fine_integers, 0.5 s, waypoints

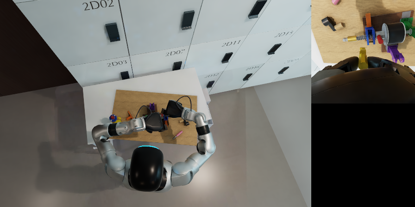R 340 -90 180, 26 2 -97, -6 100 1, 11, tips -26 77 133, -25 94 125, -55 42 57. L 205 -14 240, -22 -8 -97, 13 -99 6, 27, tips 26 64 128, 31 100 127, 56 43 50. Camera -14 -21 1181, 36 2 -93, 8 -100 1
33997,-9019,18043,-870,28769,202,1135,-2567,7654,13294,-2494,9378,12506,-5543,4183,5673,20482,-1443,24025,30460,1886,-3499,2681,2641,6379,12817,3116,10014,12680,5629,4256,5002

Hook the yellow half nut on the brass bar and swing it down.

32731,-7499,15287,-2684,28596,445,0,-2568,7652,13294,-2505,9410,12517,-5542,4184,5668,21218,599,24178,27284,3602,-6339,3187,2636,6390,12814,3095,9937,12663,5628,4256,4999
